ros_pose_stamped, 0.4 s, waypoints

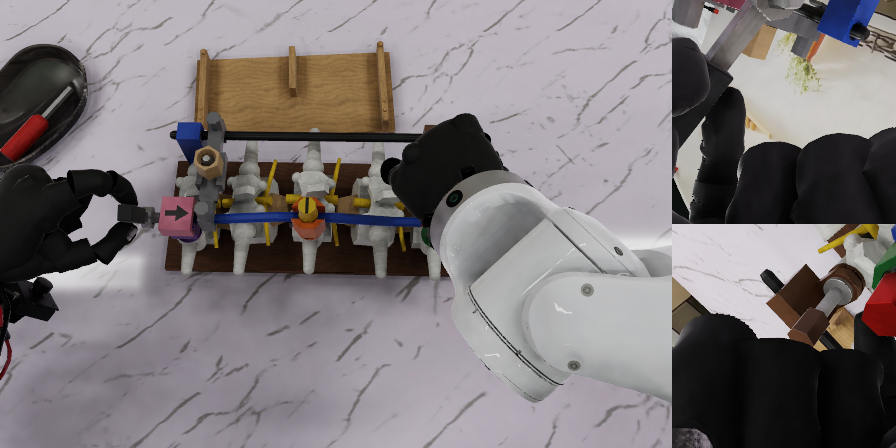R 381 -90 136, 0 -1 -100, -99 -13 0, 25, tips -15 -125 207, -7 -154 200, -24 -125 103, -9 -127 94, 10 -120 89. L 371 201 149, 2 -97 -23, 90 -8 42, 11, tips 3 150 190, 4 160 183, -15 136 94, 0 135 82, 16 127 79. Camera 151 -2 700, 35 2 -93, 0 -100 -2
right_pose: {position: {x: 0.3808, y: -0.0896, z: 0.1361}, orientation: {x: 0.753, y: -0.658, z: 0.005, w: 0.005}}
right_gripper: {position: 0.0245}
right_thumb: {thumb_x: -0.0155, thumb_y: -0.1252, thumb_z: 0.2072}
right_index: {index_x: -0.0073, index_y: -0.1544, index_z: 0.2001}
right_middle: {middle_x: -0.0242, middle_y: -0.1249, middle_z: 0.1032}
right_ring: {ring_x: -0.0086, ring_y: -0.1269, ring_z: 0.0940}
right_little: {little_x: 0.0098, little_y: -0.1201, little_z: 0.0893}
left_pose: {position: {x: 0.3712, y: 0.2006, z: 0.1494}, orientation: {x: 0.659, y: 0.423, z: -0.325, w: 0.530}}
left_gripper: {position: 0.0110}
left_thumb: {thumb_x: 0.0032, thumb_y: 0.1505, thumb_z: 0.1902}
left_index: {index_x: 0.0042, index_y: 0.1597, index_z: 0.1832}
left_middle: {middle_x: -0.0148, middle_y: 0.1357, middle_z: 0.0940}
left_ring: {ring_x: 0.0003, ring_y: 0.1355, ring_z: 0.0824}
left_little: {little_x: 0.0159, little_y: 0.1265, little_z: 0.0794}

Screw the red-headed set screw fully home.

right_pose: {position: {x: 0.3770, y: -0.0906, z: 0.1360}, orientation: {x: 0.916, y: -0.401, z: 0.005, w: 0.001}}
right_gripper: {position: 0.0276}
right_thumb: {thumb_x: -0.0147, thumb_y: -0.1260, thumb_z: 0.2068}
right_index: {index_x: -0.0069, index_y: -0.1536, index_z: 0.1996}
right_little: {little_x: 0.0097, little_y: -0.1201, little_z: 0.0892}
left_pose: {position: {x: 0.3700, y: 0.2002, z: 0.1475}, orientation: {x: 0.658, y: 0.425, z: -0.329, w: 0.527}}
left_gripper: {position: 0.0000}
left_thumb: {thumb_x: 0.0024, thumb_y: 0.1498, thumb_z: 0.1909}
left_index: {index_x: 0.0040, index_y: 0.1600, index_z: 0.1834}
